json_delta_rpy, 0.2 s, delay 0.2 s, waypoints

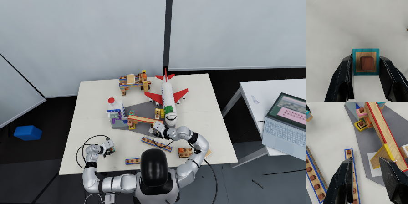R 288 -19 196, 43 62 -66, 83 -56 3, 36. L 235 283 60, 19 -46 -87, -92 -40 1, 31. Camera -83 6 1153, 52 -3 -85, -9 -100 -2

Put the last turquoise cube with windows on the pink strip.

{"right": {"position": {"x": -0.2, "y": 0.3, "z": -0.3}, "rotation": {"roll": 0.0, "pitch": -0.2, "yaw": 0.1}}, "left": {"position": {"x": 47.0, "y": -34.5, "z": 25.0}, "rotation": {"roll": -0.1, "pitch": -0.5, "yaw": 13.4}, "grip": 0.23}}
